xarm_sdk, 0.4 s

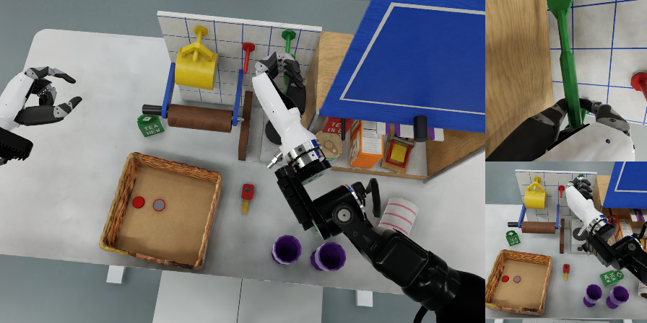R 538 -46 239, 95 -29 -10, 30 95 3, 3, tips -3 155 188, -4 162 211, -19 118 166, -41 124 160, -62 131 156. L 469 336 171, 53 -77 -35, 83 42 36, 25, tips 13 120 201, 14 166 216, 27 115 170, 49 119 164, 70 124 158. Camera 176 0 757, 32 3 -95, 13 -99 1
right.set_servo_cartesian([538.2, -46.5, 239.4, 162.8, 84.1, 145.7])
right.set_gripper_position(26)
right.move_thumb(-3.3, 154.8, 187.8)
right.move_index(-3.9, 161.6, 210.9)
right.move_middle(-19.5, 118.1, 166.2)
right.move_ring(-41.2, 123.5, 160.4)
right.move_little(-62.5, 131.1, 156.0)
left.set_servo_cartesian([469.1, 335.9, 171.2, 134.3, 59.9, 75.0])
left.set_gripper_position(223)
left.move_thumb(13.3, 120.2, 201.0)
left.move_index(14.3, 165.5, 215.6)
left.move_middle(26.9, 115.3, 169.8)
left.move_ring(48.7, 119.5, 163.8)
left.move_little(70.2, 124.4, 157.7)

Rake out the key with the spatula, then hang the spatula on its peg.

right.set_servo_cartesian([542.6, -47.0, 238.3, 163.5, 83.8, 146.3])
right.set_gripper_position(0)
right.move_thumb(-3.3, 154.2, 188.4)
right.move_index(-3.8, 162.1, 211.0)
right.move_middle(-19.5, 118.0, 166.2)
left.set_servo_cartesian([469.1, 336.0, 171.2, 134.3, 59.9, 75.0])
left.set_gripper_position(258)
left.move_thumb(13.3, 120.7, 200.8)
left.move_index(14.4, 164.6, 215.6)
